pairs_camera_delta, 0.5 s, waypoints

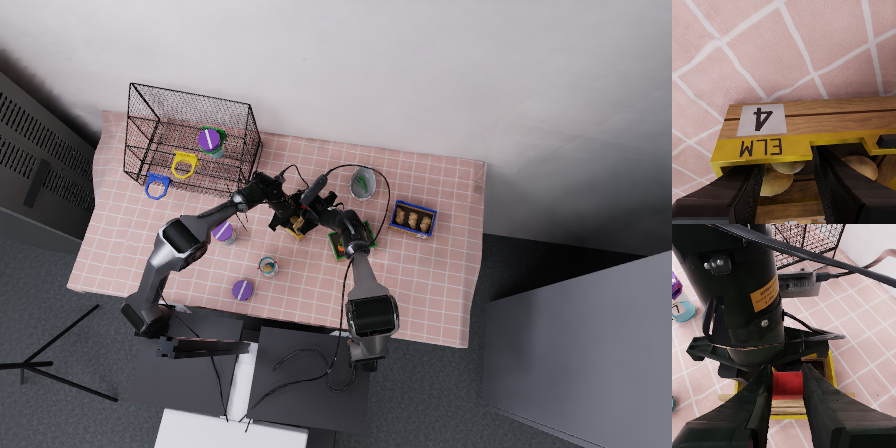R -90 -47 1127, -55 -23 80, 63 -74 23, 22. L -126 -12 1236, 27 40 88, 64 -76 16, 35. Camera 1212, 1 -29 -96

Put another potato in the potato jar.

R: position x=+0 y=+0 z=+0 grip=-22 | L: grip=-18
